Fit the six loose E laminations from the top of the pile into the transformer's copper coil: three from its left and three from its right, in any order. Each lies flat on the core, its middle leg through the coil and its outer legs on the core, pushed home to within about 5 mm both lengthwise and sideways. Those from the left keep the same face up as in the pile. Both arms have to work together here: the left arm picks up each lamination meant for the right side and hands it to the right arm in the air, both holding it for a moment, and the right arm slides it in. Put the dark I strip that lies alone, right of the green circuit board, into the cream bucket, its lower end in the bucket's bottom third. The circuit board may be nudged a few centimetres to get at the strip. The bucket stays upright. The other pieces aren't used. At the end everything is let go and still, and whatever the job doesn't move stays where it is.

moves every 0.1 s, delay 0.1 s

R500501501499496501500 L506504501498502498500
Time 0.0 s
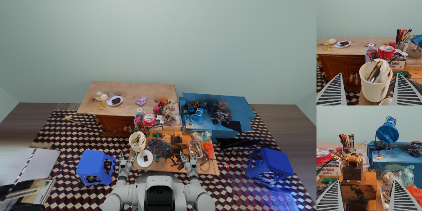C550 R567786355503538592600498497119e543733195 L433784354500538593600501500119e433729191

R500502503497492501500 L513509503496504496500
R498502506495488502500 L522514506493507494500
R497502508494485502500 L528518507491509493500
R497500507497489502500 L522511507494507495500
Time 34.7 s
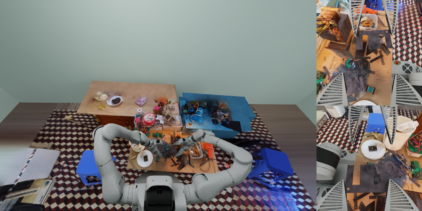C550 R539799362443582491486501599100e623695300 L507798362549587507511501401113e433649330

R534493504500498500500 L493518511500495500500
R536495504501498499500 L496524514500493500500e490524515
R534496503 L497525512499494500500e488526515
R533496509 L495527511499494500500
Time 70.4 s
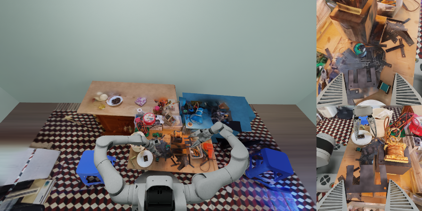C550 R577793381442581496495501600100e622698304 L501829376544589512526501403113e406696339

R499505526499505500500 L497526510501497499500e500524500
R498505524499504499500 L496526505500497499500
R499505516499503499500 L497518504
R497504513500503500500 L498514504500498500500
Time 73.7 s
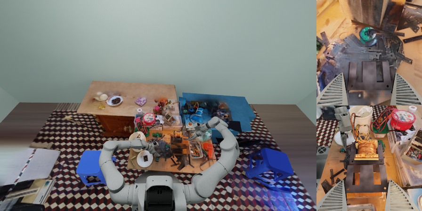C550 R576796401443582504508501600100e615699318 L499856382545588516534500406113e412716340

L500505500
L500503500
hold
hold
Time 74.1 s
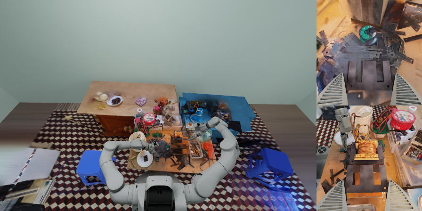C550 R576796401443582504508501600100e615699318 L499857382545588516534500406113e412717340

hold
L500500500500500500495
L500500500500500500495
L500500500500500500494
L500500500500500500494
L500500500500500500494
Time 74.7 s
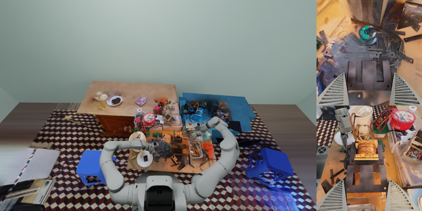C550 R576796401443582504508501600100e615699318 L499857382545588516534500406105e412717340

L500500500500500500494
L500500500500500500494
L500500500500500500494
L500500500500500500495
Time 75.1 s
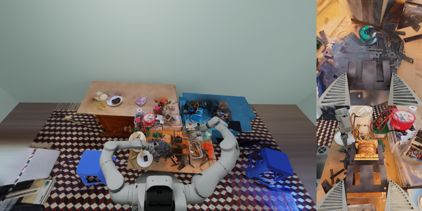C550 R576796401443582504508501600100e615699318 L499857382545588516534500406098e412717340

L500500500500500500495
L500500500500500500507
hold
hold
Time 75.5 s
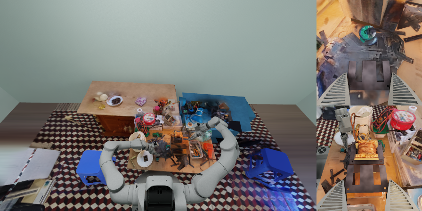C550 R576796401443582504508501600100e615699318 L499857382545588516534500406098e412716340

hold
L500493500
L500486500
L503474505500501500500
L506465511501502500500
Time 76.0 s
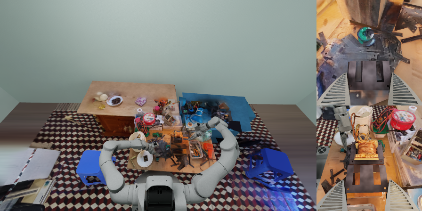C550 R576796401443582504508501600100e615699318 L499854381545588515533499406098e411715340

L505472510
L507474512500504500500
L512470514500507500500
L514466520502507500500e507485504
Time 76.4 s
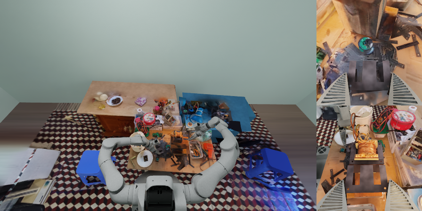C550 R576796401443582504508501600100e615699318 L503843384546588512528498404098e411708342

L514467519501506500500e507486504
L512470516500506501500
Re499494501 L513469517501507501500
R499500500e499494501 L514467519501507500500
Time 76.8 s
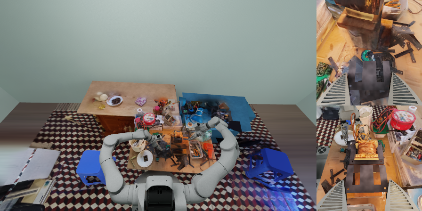C550 R576796401443582503508502600100e615699318 L508831390547588507518498402098e415702344

R499498502 L514466519501507500500
L515466519502506500500
L516466518502506499500e513488503
L516466518501507499500e515489503
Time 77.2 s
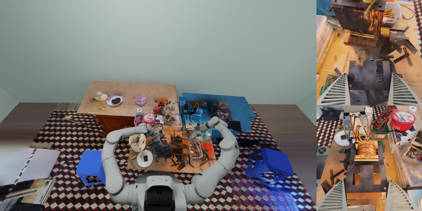C550 R576795401443582504508501600100e614698319 L513821395547588503510498401098e421696346

L514469516500507500500
L517467517501507500500
L517468516502506500500
L515472514502505500500
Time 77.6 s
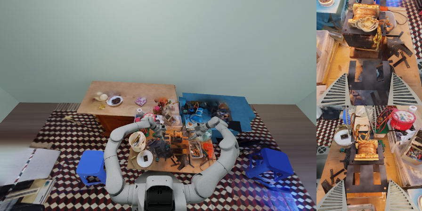C550 R576796401443582504508501600100e614698319 L519807401547588498499498400098e429691347

L510481510501503499500
L511485507501502499500
R500500500 L512486505
R500500500 L512486504501502500500
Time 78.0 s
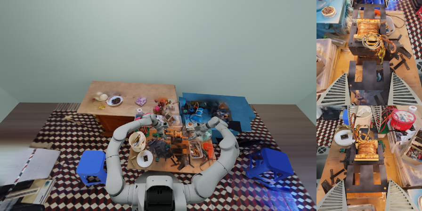C550 R576796401443582504508501600100e614698319 L523801404548588496495499400098e434688347

R500500500 L509489504
L507492504e503501500
R500500501 L506493502e501502500
R500500501 L504499499
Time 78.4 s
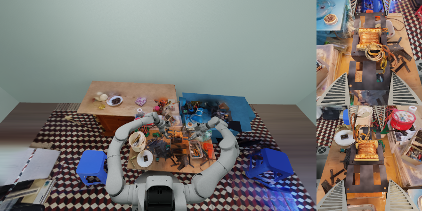C550 R576796401443582504508501600100e614698319 L527797405547588496493500400098e437687348

R500500500 L505498499
L505497500
L505496500
L505496500
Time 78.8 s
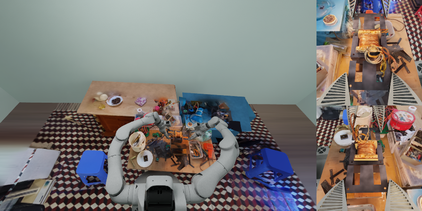C550 R576795401443582504508501600100e614698319 L528797405547588496493500400098e438688348

L503497500
L502497500
R499500500 L501497501
L501497501
R499500500501501500500 L501497500
L502497500
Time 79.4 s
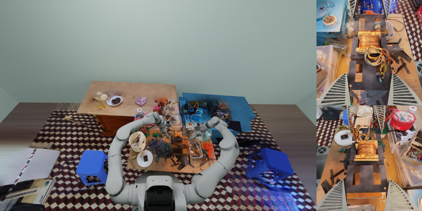C550 R575795401443582504508501600100e614698319 L529797405547588496493499400098e439687348

R503500500 L501498501
R502501500 L500498501
hold
hold
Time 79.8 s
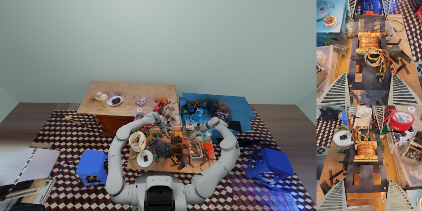C550 R575795401443582505509501600100e615697318 L529796405547588496493499400098e439687348

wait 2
L500500500
L501500501
L502500500
L502501500
L502501500
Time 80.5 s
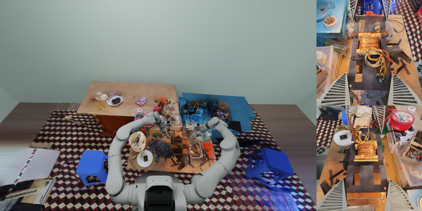C550 R575795401443582505509500600100e615697318 L530796405547588496493499400098e439687348

L502501500
L503501499
L504501499
L504501499
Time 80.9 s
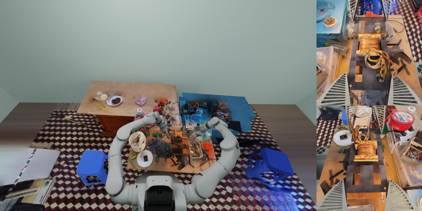C550 R575795401443582505509500600100e615697318 L530796405547588496493500400098e439687348

L503502499
L503502499
L503502499
L504502499
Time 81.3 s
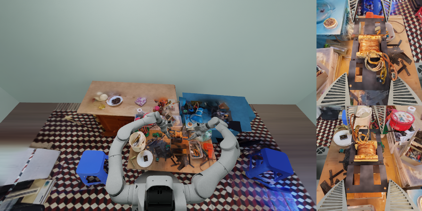C550 R575795401443582505509500600100e615697318 L531795405547588497493500400098e440687348

L504503499
L504503499
L503502499
L503502498
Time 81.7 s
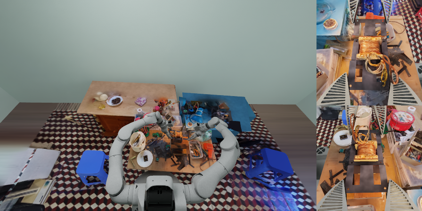C550 R575795401443582505509500600100e615697318 L533795405547588497493500400098e442687348

L503502498
L504502498
L504502499
L503503499
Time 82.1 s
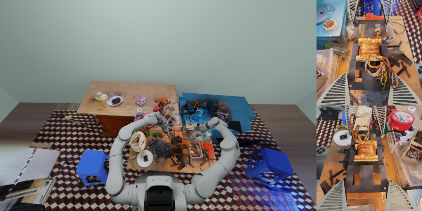C550 R575795401443582505509500600100e615697318 L534795405547588497493500400098e442687348

L503503498
L504502498
L504502499
L504502499
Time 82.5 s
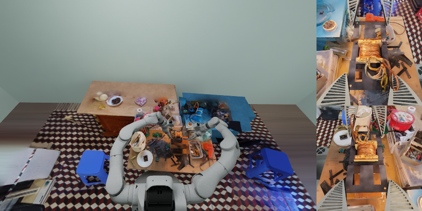C550 R575795401443582505509500600100e615697318 L535795405547588497493500400098e443687348

L504503498
L505503497
L505502498
L506502498
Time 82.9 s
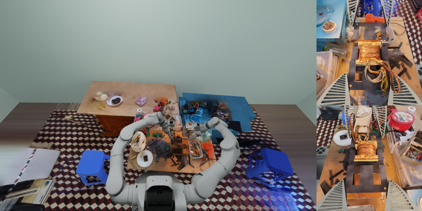C550 R575795401443582505509500600100e615697318 L537795404547588497493500400098e445688348

L506502498
L507503498
L507503498
L507503497
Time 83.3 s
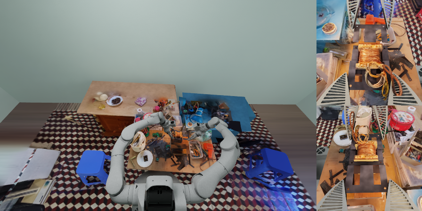C550 R575795401443582505509500600100e615697318 L539795404547588497493500400098e447688348

L507502497
L507502498
L507502498
L507502497
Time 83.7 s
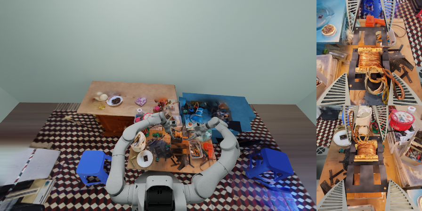C550 R575795401443582505509500600100e615697318 L542795404547588497493500400098e449688347

L507502497
L507503497
L507503497
L507502497
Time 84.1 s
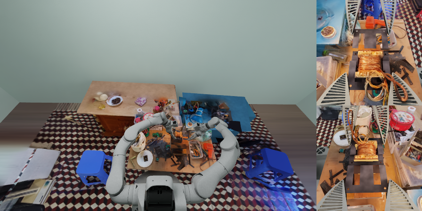C550 R575795401443582505509500600100e615697318 L544795404547588497493500400098e451689347

L507502497
L505502497e501506500
L504502498e501506500
L504505497
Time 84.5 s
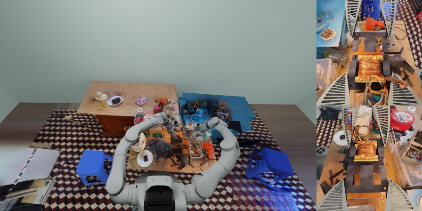C550 R575795401443582505509500600099e615697318 L546795404548588497493500400098e453690347

L504504498
L504502499
L503502499
L502502498
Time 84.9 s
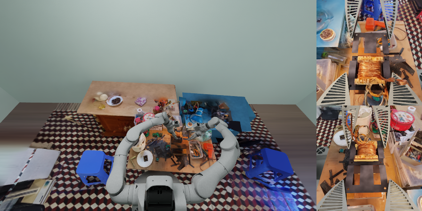C550 R575795401443582505509500600099e615697318 L548795404547588497494500400098e455690347

L501502498
L501502499
L501502499
L501502499
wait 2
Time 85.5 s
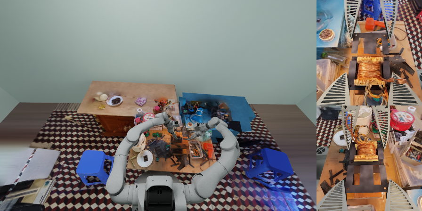C550 R575795401443582505509500600099e615697318 L548796404547588496493500400098e455691347

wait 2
L500500500500501499516
L500500500500501499516
L499500500500500500509
hold
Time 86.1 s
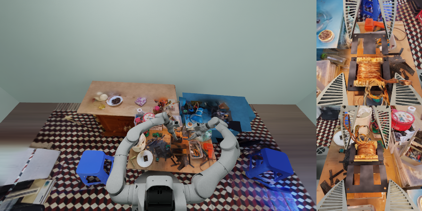C550 R575795401443582505509500600099e615697318 L548796403548588496492500400111e455691347

hold
hold
L493497501
L487495502
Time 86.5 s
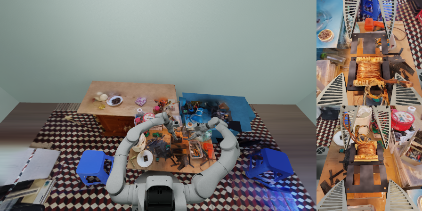C550 R575795401443582505509500600099e615697318 L548796403548588496492499400112e454691347

L475494503
L467494503
L473496504
L473499503
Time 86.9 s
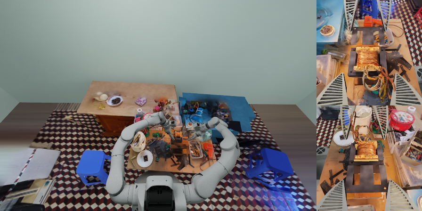C550 R575795401443582505509500600099e615697318 L539794403548588496492499400112e445689348

L468503500
L463505501
L466511498500497500500e463508497
L468516496500496500500e463512496
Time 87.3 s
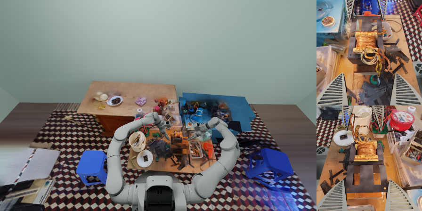C550 R575795401443582505509500600099e615697318 L527795403548588496493500400112e433689347

L471520493499496500500
L477524492500495500500
L482530488500493501500
L483533484499493501500
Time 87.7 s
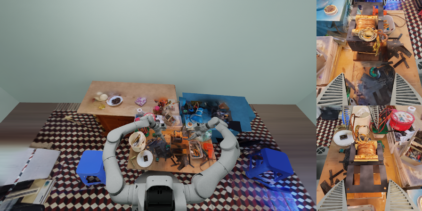C550 R575795401443582505509500600099e615697318 L517803401548588500499501400112e422693345

L484534484498493500500
L484535484498492500500
L485535484499492501500
L491522489499496501500
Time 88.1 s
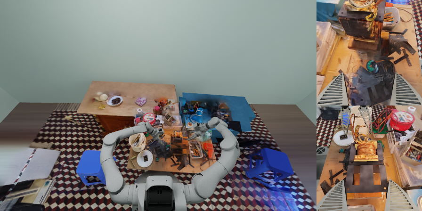C550 R575795401443582505509500600099e615697318 L512814396548588504508500400112e415699344

L491521488499496500500e488520494
L488528487499493500500e484525491
L483539481498492501500
L490524487498495500500
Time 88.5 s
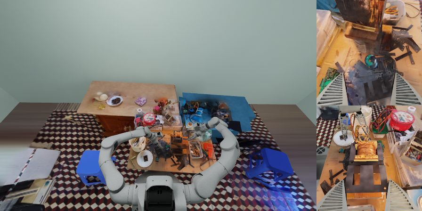C550 R575795401443582505509500600099e615697318 L508823393547588508516501401112e410706341

L491522488499496500500
L490525489500494500500
L490527485499494500500
L492522488499495500500
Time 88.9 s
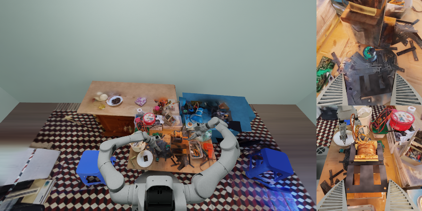C550 R575795401443582505509500600099e615697318 L503835388546588512525500403112e406713338

L495518490499496500500
L496514492499497500500
L497512493
L497509494500498499500e495511494
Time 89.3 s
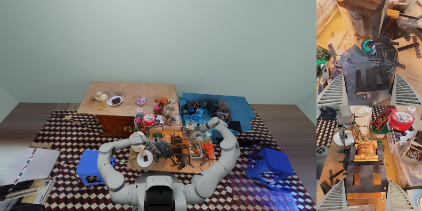C550 R575795401443582505509500600099e615697318 L501841385545588514530500405112e404718336

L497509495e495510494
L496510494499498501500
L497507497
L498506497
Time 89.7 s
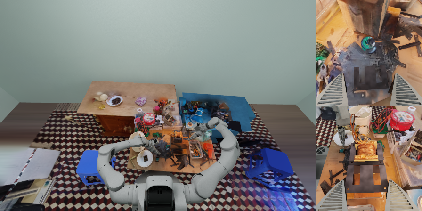C550 R575795401443582505509500600099e615697318 L500844383545588515532500405112e403720334

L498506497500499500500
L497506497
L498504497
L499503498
